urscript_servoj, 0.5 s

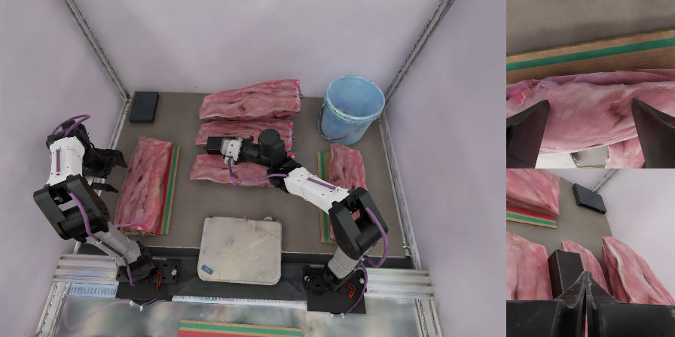R joints 38 98 64 25 -29 -46, 375 63 226, 38 92 -13, 74 -21 64, 0. L joints 30 101 82 -68 -1 -55, 287 444 107, 4 5 -100, 100 -8 3, 90. Camera -110 -48 968, 47 2 -88, 4 -100 0
servoj([0.6643, 1.7079, 1.1136, 0.4410, -0.4989, -0.7987]) # right
rq_move(255) # right
servoj([0.5283, 1.7542, 1.4342, -1.1784, -0.0204, -0.9615]) # left
rq_move(2) # left

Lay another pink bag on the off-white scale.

servoj([0.9955, 2.0368, 1.1467, 0.6740, -0.3810, -1.4297]) # right
servoj([0.5419, 1.7682, 1.4048, -1.1736, -0.0586, -1.0187]) # left
rq_move(1) # left
